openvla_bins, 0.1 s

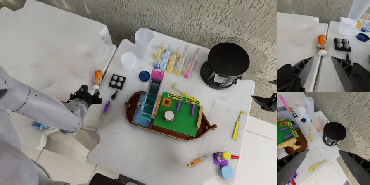R 431 -10 664, -24 -21 95, 80 -59 7, 82. L -221 -3 922, 11 -41 91, 99 14 -6, 49. Camera 897, 0 -39 -92

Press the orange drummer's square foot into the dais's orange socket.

128 128 128 128 128 128 255 127 128 129 128 127 127 147
